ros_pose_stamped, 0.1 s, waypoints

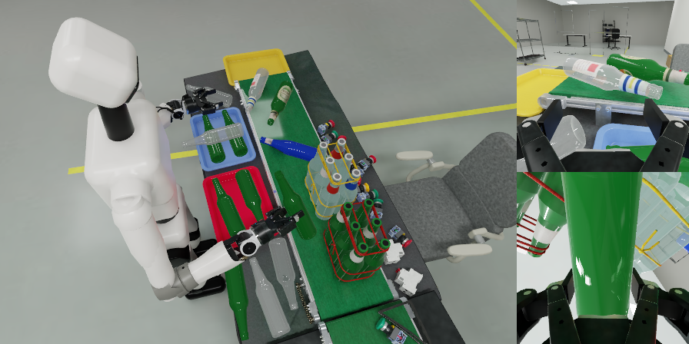R 471 -203 218, 94 29 18, -12 78 -61, 64. L 310 467 131, 98 20 -4, 20 -98 1, 88. Camera 227 -661 1215, 13 53 -84, 97 -23 0
right_pose: {position: {x: 0.4708, y: -0.2033, z: 0.2179}, orientation: {x: -0.298, y: 0.565, z: -0.141, w: 0.756}}
right_gripper: {position: 0.0644}
left_pose: {position: {x: 0.3099, y: 0.4665, z: 0.1306}, orientation: {x: -0.718, y: -0.078, z: -0.688, w: 0.065}}
left_gripper: {position: 0.0884}

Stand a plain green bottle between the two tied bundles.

right_pose: {position: {x: 0.4815, y: -0.2090, z: 0.2160}, orientation: {x: -0.226, y: 0.609, z: -0.103, w: 0.753}}
right_gripper: {position: 0.0233}
